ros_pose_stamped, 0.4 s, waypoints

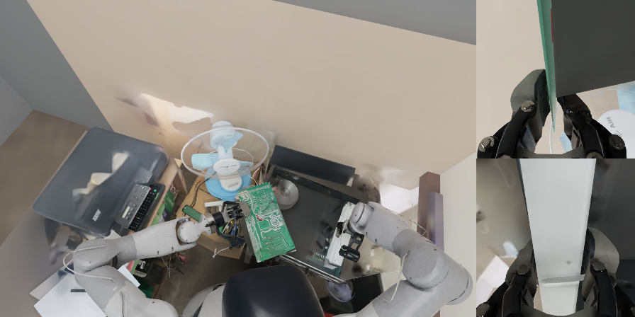R 376 -383 131, 0 0 -100, 36 93 0, 42. L 420 28 242, 48 -86 -15, 17 26 -95, 6. Camera 66 57 1293, 48 2 -88, 7 -100 2
right_pose: {position: {x: 0.3756, y: -0.3834, z: 0.1310}, orientation: {x: -0.181, y: -0.984, z: 0.000, w: 0.001}}
right_gripper: {position: 0.0416}
left_pose: {position: {x: 0.4198, y: 0.0280, z: 0.2419}, orientation: {x: -0.088, y: 0.753, z: -0.602, w: 0.251}}
left_gripper: {position: 0.0062}

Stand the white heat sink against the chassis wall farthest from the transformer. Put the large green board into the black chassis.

right_pose: {position: {x: 0.3760, y: -0.3862, z: 0.1286}, orientation: {x: -0.180, y: -0.984, z: 0.000, w: -0.002}}
right_gripper: {position: 0.0000}
left_pose: {position: {x: 0.4198, y: 0.0280, z: 0.2420}, orientation: {x: -0.088, y: 0.753, z: -0.602, w: 0.251}}
left_gripper: {position: 0.0000}
